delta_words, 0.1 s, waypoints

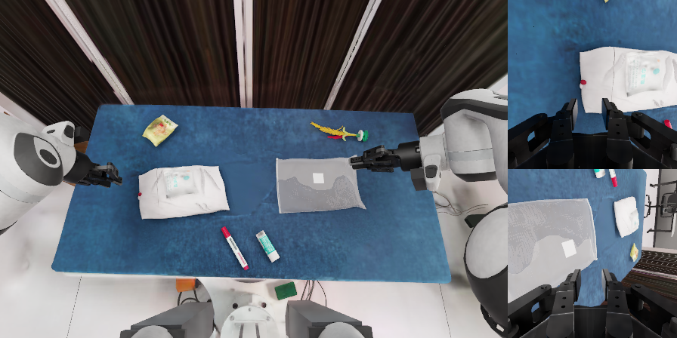R 300 707 295, -81 58 9, -57 -82 7, 26. L -381 709 240, 25 97 3, 96 -26 11, 30. Camera 860, 1 93 36, 100 -1 0

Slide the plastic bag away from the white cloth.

R left 1 up 2 away 1 tipaway 0 close 1 L right 1 up 4 near 6 tipaway 0 open 1
